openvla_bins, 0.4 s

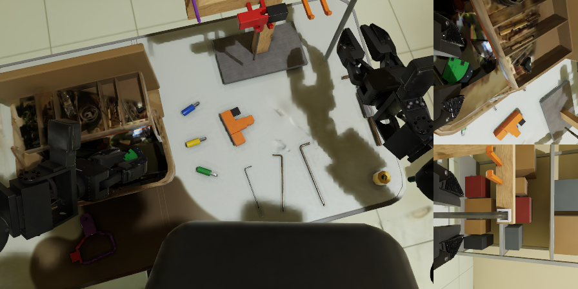R 293 -235 684, -21 -90 39, 98 -21 4, 26. L -190 30 730, 41 -27 87, 91 23 -35, 37. Camera 780, 0 -23 -97

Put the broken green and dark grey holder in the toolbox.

128 128 128 128 128 128 81 129 130 137 128 128 128 0
